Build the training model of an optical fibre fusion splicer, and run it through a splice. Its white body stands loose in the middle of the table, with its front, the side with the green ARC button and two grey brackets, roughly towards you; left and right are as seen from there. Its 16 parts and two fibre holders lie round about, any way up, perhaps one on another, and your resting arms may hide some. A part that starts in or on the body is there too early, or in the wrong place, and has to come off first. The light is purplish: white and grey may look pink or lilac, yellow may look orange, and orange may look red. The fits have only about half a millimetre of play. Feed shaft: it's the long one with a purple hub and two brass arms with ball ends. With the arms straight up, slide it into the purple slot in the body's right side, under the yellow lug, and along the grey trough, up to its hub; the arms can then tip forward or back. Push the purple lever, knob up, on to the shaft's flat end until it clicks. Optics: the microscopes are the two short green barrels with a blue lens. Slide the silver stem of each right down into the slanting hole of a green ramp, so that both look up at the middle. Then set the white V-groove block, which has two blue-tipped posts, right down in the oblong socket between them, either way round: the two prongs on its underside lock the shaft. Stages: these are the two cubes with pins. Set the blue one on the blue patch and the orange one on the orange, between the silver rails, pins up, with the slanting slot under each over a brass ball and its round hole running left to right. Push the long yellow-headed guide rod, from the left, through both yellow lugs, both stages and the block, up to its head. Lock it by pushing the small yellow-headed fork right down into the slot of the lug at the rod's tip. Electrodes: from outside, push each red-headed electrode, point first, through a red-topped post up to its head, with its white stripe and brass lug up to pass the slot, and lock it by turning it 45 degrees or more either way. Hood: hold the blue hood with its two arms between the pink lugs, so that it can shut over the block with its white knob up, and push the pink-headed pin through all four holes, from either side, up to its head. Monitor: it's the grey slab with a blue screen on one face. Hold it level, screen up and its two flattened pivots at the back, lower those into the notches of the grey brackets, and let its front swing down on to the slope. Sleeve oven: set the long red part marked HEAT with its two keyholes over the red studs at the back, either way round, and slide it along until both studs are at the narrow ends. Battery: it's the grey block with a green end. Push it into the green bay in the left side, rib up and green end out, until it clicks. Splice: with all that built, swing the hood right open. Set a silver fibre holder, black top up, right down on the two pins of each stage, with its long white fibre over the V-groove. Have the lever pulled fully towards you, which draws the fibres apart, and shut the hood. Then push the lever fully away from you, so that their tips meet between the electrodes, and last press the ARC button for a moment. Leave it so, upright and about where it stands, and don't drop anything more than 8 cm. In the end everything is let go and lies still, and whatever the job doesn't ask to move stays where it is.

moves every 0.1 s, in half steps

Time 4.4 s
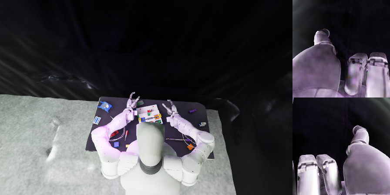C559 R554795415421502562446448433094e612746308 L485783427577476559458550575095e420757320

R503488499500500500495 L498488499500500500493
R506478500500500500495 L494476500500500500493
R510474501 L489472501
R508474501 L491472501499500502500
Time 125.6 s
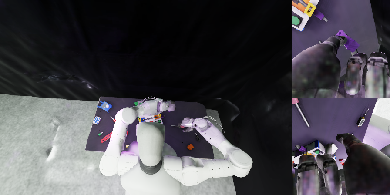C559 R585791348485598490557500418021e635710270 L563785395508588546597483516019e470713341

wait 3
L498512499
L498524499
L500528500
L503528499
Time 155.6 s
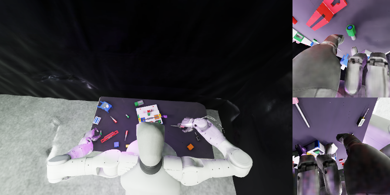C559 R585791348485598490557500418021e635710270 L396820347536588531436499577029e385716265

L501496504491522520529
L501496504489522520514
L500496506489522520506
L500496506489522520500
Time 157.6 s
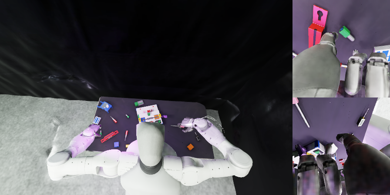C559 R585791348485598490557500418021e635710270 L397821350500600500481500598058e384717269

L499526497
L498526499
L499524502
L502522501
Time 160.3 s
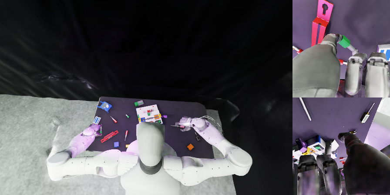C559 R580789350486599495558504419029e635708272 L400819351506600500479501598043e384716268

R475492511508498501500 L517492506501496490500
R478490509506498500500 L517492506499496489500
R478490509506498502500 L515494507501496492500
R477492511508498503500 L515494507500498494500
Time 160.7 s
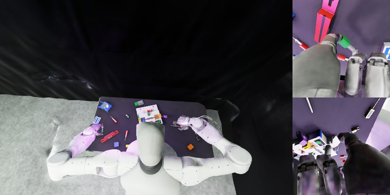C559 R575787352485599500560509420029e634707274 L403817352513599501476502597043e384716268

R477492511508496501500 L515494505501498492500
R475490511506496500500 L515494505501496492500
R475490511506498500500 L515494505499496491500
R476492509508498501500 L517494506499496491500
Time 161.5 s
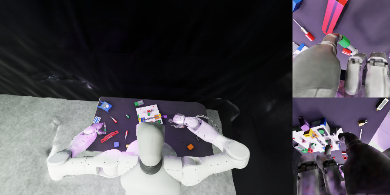C559 R565783357484598511563519425029e632703280 L410815354526597502472506596043e384717269

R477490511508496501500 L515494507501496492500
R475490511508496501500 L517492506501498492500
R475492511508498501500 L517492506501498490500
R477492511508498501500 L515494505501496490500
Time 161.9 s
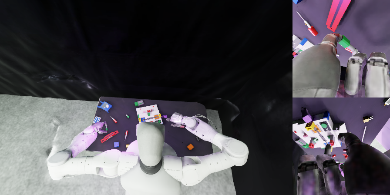C559 R560781360483597517564524427029e631702283 L414813356533594503470508595043e384717269

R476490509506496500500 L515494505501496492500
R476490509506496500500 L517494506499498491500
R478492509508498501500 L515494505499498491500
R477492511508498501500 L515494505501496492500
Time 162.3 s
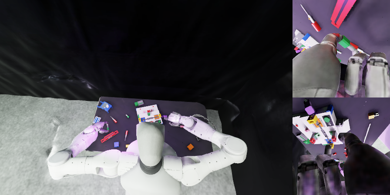C559 R555779361482596521565527430029e630700286 L416812356538592503469510595043e384718269

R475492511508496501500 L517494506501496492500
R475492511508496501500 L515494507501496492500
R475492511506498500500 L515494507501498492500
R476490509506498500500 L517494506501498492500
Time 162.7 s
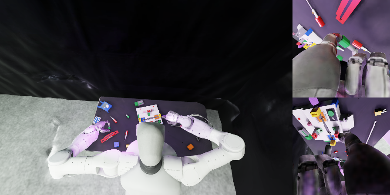C559 R549777364481595526567532433029e628699290 L420811358544590504467512594043e384718270

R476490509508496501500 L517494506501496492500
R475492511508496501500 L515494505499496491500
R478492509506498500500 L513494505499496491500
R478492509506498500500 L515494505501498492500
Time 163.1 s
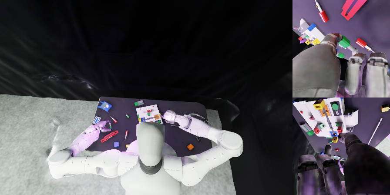C559 R544775366480593531568536436029e626698294 L423809359550586505465514593043e384718271

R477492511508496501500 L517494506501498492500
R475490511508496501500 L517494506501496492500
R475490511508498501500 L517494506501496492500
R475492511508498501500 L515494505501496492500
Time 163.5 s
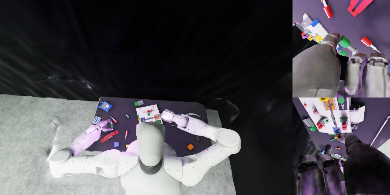C559 R539773369479591536569540440029e623697297 L427808360555583507464516592043e384719271

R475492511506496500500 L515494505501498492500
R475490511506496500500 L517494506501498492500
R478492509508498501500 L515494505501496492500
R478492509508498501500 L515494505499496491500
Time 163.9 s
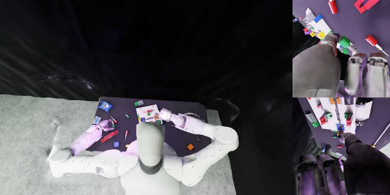C559 R535772371478589540570543443029e621696300 L430807361559580508463518591043e384719272

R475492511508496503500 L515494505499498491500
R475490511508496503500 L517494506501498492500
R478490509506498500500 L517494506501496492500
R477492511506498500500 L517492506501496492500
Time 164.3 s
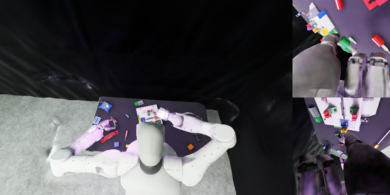C559 R529769373476586545571547448029e618695304 L434805362565575510462521590043e384720273

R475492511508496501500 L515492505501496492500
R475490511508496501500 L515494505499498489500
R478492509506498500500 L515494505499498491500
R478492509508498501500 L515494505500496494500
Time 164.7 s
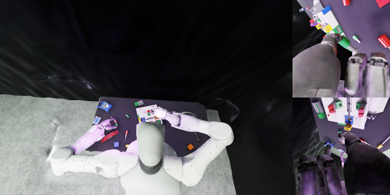C559 R524767375475583549572550452029e615695307 L437804363570571511462524589043e384720274

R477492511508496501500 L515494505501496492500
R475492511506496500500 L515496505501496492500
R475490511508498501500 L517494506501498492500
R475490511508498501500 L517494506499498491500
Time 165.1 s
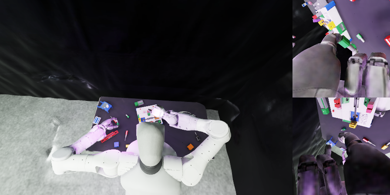C559 R520766378474580553573553456029e612695310 L440803364573567513461525589043e384721275

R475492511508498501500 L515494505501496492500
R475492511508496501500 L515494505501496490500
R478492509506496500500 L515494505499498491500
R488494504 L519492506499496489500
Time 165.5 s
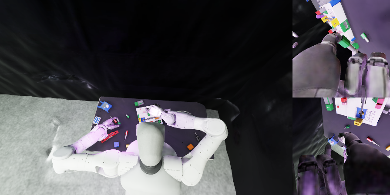C559 R514764380472577557573555461029e609695313 L444801365578561515461529587043e385722277

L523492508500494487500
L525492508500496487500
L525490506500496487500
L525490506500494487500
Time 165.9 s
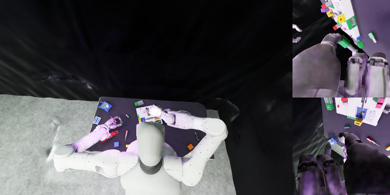C559 R514764380472577557573556461029e609695314 L449799367583553518460533586043e385723279

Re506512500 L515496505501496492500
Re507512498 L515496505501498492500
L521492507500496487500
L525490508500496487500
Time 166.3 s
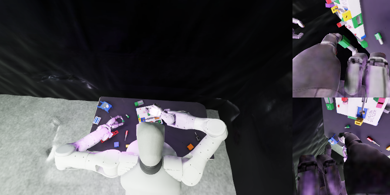C559 R514763380472577557573556461029e610696313 L453797369586546521461536585043e385724281

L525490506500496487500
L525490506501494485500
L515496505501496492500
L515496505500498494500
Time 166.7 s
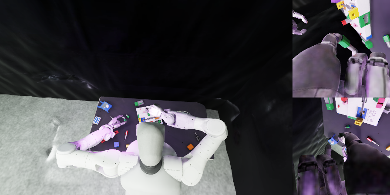C559 R514763380472577557573556461029e610696313 L457796370589539524461538584043e386725284

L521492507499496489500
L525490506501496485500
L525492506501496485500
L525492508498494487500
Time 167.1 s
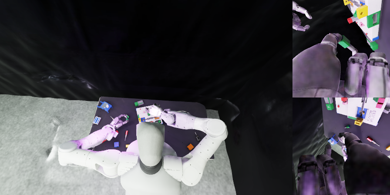C559 R514763380472577557573556461029e610696313 L462794371592530527462542582043e386727287

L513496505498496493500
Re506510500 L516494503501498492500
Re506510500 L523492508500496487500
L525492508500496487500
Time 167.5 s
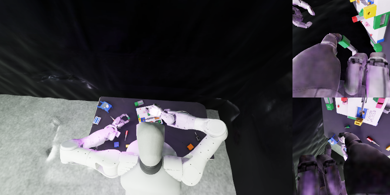C559 R514763380472577557574556461029e611697313 L466792372593523529463545581043e387729289

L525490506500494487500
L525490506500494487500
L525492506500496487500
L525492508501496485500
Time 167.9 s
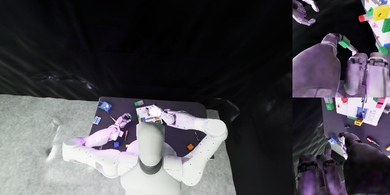C559 R514763380472577557573556461029e611697313 L471790374593514533465549580043e389731293

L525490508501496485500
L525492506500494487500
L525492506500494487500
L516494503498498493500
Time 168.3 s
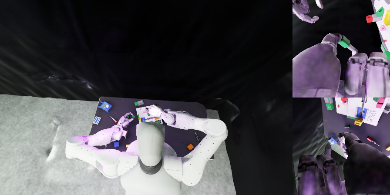C559 R514763380472577557573556461029e611697313 L476788376593504537467552579043e391734297

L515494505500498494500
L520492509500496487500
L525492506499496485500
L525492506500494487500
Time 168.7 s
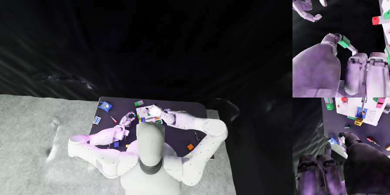C559 R514763380472577557573556461029e611697313 L481786377592496539469555578043e393737300

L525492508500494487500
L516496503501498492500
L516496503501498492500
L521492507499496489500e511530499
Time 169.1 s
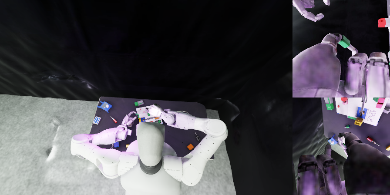C559 R514763380472577557573556461029e611697313 L485784379590488542472557577043e395741302

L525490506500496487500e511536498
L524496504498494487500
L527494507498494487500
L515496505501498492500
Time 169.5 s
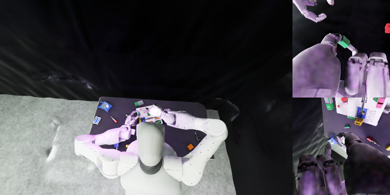C559 R514763380472577557573556461029e611697313 L490783380587480545474560576043e398747303

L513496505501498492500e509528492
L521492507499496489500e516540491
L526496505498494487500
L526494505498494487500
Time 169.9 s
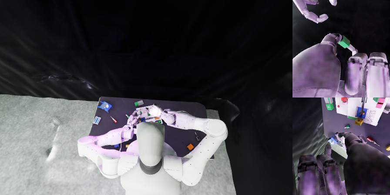C559 R514763380472577557573556461029e611697313 L494781382583473548477562575043e401754302

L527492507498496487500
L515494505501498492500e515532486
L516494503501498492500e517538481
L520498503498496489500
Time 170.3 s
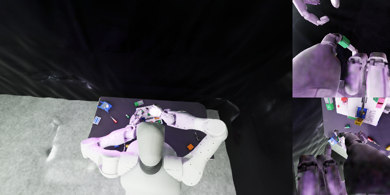C559 R514763380472577557573556461029e611697313 L498779383580466550480564575043e405760301

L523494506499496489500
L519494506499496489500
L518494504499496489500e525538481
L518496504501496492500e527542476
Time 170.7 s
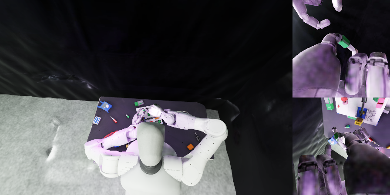C559 R514763380472577557573556461029e611697313 L502778384575460552483565574043e410766300

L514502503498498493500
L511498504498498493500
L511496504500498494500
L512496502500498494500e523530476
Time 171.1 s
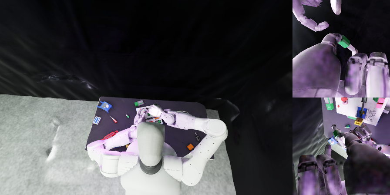C559 R514763380472577557574556461029e611697313 L505777385572456553485565574043e414770299

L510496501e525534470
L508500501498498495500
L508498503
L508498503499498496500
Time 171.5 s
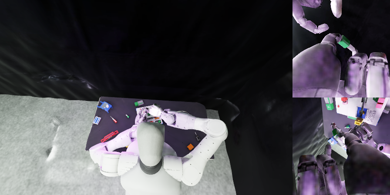C559 R514763380472577557574556461029e611697313 L506776385570455555486566573043e418775295

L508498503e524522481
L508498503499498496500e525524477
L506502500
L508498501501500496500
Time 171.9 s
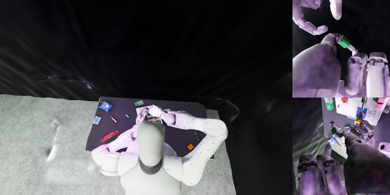C559 R514763380472577557574556461029e611697313 L508776386569453555487567573043e421778292

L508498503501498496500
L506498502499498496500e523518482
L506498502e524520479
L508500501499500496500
